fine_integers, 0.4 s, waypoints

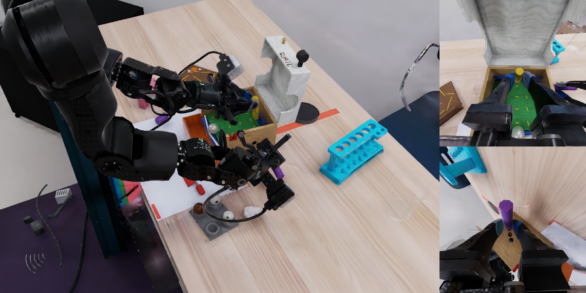R 354 -112 49, 65 42 -63, -72 8 -69, 16. L 368 2 120, 91 -10 -40, -11 -99 0, 14. Camera -18 -644 771, 29 62 -73, 91 -43 0
35439,-11226,4893,-16870,15236,-2771,1601,36799,242,11984,25681,-1425,16883,1386

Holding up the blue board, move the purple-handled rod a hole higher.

35586,-9697,4963,-16889,15249,-2766,0,37098,301,11698,25925,-1454,16516,0
